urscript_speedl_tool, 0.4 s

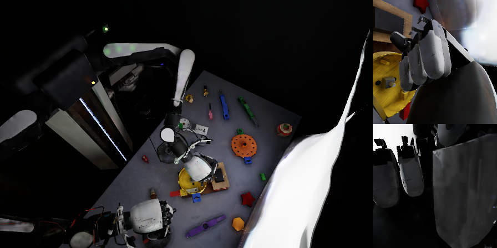R -77 752 54, 35 94 -1, -91 34 -23, 29, tips 10 97 78, 9 43 83, 20 74 15, 38 74 5, 55 71 -2. L 96 845 274, 36 91 21, 50 1 -87, 32, tips 23 -99 75, 22 -41 77, 18 -72 14, 37 -71 3, 52 -70 -7. Camera 951, 0 87 49, 100 0 0

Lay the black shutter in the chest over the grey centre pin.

speedl(in_tool([0.004, 0.020, 0.025, -0.04, -0.02, 0.27]), a=5) # right
rq_move(190) # right
set_thumb([0.000, 0.000, 0.000]) # right
set_index([0.000, 0.000, 0.000]) # right
set_middle([0.000, 0.000, 0.000]) # right
set_ring([0.000, 0.000, 0.000]) # right
set_little([0.000, 0.000, 0.000]) # right
speedl(in_tool([0.097, -0.014, 0.052, 0.08, -0.07, -0.18]), a=5) # left
rq_move(153) # left
set_thumb([0.000, 0.000, 0.000]) # left
set_index([0.000, 0.000, 0.000]) # left
set_middle([0.000, 0.000, 0.000]) # left
set_ring([0.000, 0.000, 0.000]) # left
set_little([0.000, 0.000, 0.000]) # left
